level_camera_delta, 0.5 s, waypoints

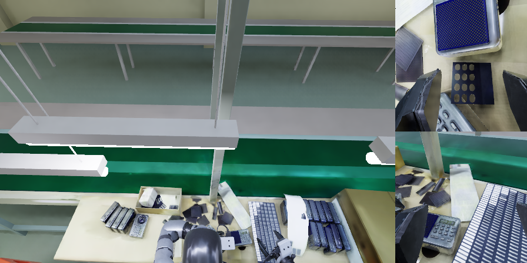R 303 916 255, -37 27 89, 92 3 38, 80. L 127 1028 265, 54 79 30, 4 33 -94, 55. Camera 1073, 0 72 69, 100 0 0

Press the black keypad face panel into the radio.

R500500500 L499507498503501504499
